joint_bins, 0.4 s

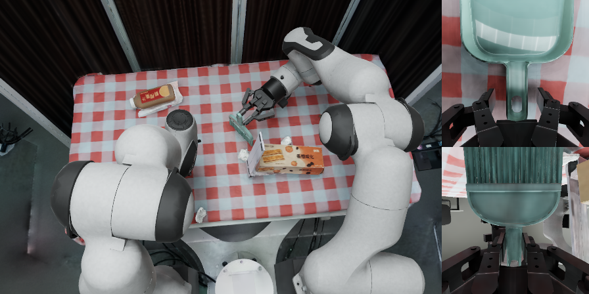R joints -8 51 9 -88 49 78 -9, 508 -46 136, -59 79 -17, -80 -60 2, 21. L joints -24 12 10 -152 2 162 -158, 400 159 37, -2 6 -100, 99 11 -1, 55. Camera 7 57 1192, 36 -2 -93, -7 -100 -1

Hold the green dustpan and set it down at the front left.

128 128 128 128 128 128 128 1 126 128 130 128 127 128 129 165
